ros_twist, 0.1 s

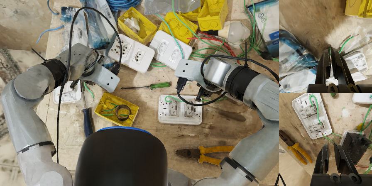R 280 -170 92, -1 0 -100, 94 -34 -1, 12. L 315 149 12, -1 1 -100, -92 40 1, 3. Camera 17 -15 883, 30 2 -95, 7 -100 0

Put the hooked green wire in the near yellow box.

right_twist: {linear: {x: 0.000, y: 0.000, z: 0.000}, angular: {x: 0.00, y: 0.00, z: 0.00}}
right_gripper: {position: 0.011}
left_twist: {linear: {x: 0.002, y: 0.002, z: 0.060}, angular: {x: 0.00, y: 0.00, z: 0.00}}
left_gripper: {position: 0.000}
